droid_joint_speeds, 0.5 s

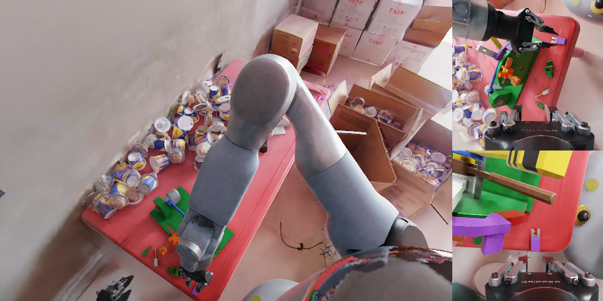R joints -113 -80 63 120 -89 16 9, 302 8 48, -3 27 -96, -99 -14 -1, 24. L joints -51 -19 81 -120 0 -22 43, 411 102 199, 22 -60 -77, -27 72 -64, 37. Camera 149 61 906, 34 -50 -80, -82 -57 0

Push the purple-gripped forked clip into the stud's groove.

[-0.13, 0.14, 0.05, 0.00, -0.15, 0.12, -0.03, 0.77, 0.00, 0.00, 0.00, 0.00, 0.00, 0.00, 0.00, 0.63]
